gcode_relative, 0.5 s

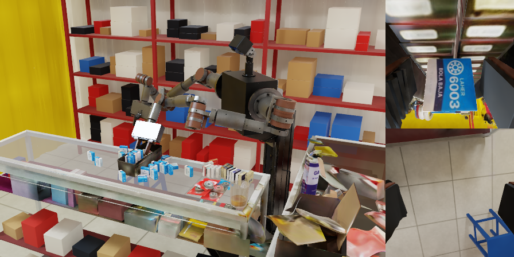R 460 -446 14, 25 2 -97, 62 -77 14, 72. L 561 77 71, 47 45 -76, -69 72 1, 48. Camera 896 1742 801, -32 -88 -34, -94 34 0

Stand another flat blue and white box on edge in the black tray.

T2 G91 G1 X-1.0 Y-2.7 Z15.5 A0.0 B0.0 C0.0 S46.2
